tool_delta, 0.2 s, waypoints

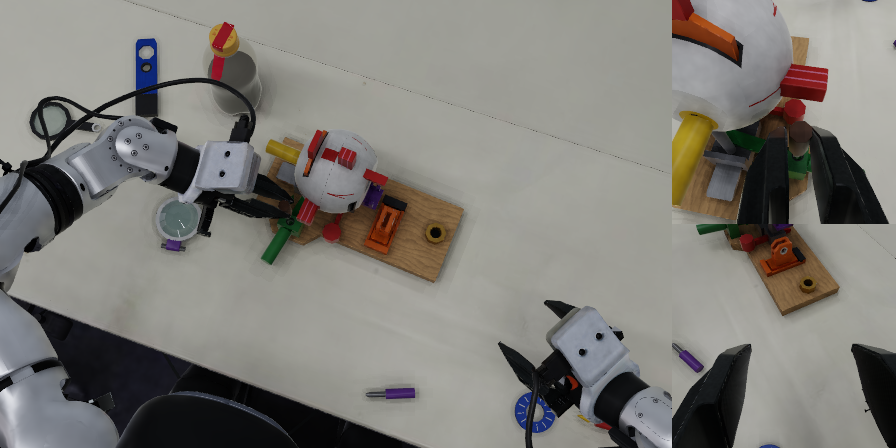R 189 809 109, -53 58 62, 76 0 65, 56. L -59 854 246, 84 51 -20, -23 -1 -97, 11. Camera 941, 0 97 26, 100 0 0

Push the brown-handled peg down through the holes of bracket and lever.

R500500500500500500501 L494500504499500500489
